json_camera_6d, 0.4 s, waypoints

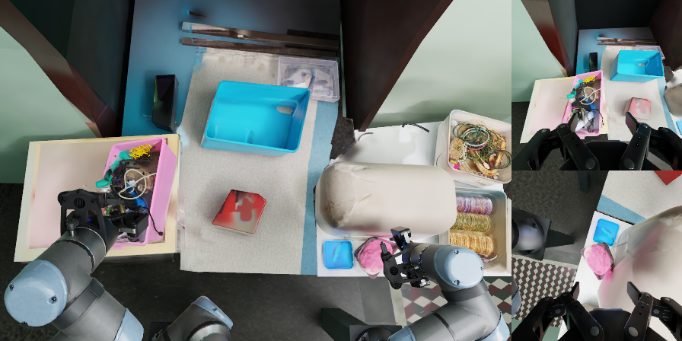R 385 227 989, 1 16 99, -30 -94 15, 88. L -289 81 781, 1 -28 96, 100 4 0, 88. Camera 1207, 0 -23 -97
{"right": {"position": [0.385, 0.227, 0.989], "rotation": [-0.954, 0.296, -0.038, -0.298, -0.943, 0.151], "gripper": 0.088}, "left": {"position": [-0.289, 0.081, 0.781], "rotation": [0.042, -0.960, -0.278, 0.999, 0.042, 0.004], "gripper": 0.088}}

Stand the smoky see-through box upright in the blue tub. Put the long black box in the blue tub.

{"right": {"position": [0.383, 0.278, 1.034], "rotation": [-0.659, 0.730, -0.181, -0.752, -0.630, 0.194], "gripper": 0.088}, "left": {"position": [-0.289, 0.081, 0.781], "rotation": [0.042, -0.960, -0.278, 0.999, 0.042, 0.004], "gripper": 0.088}}
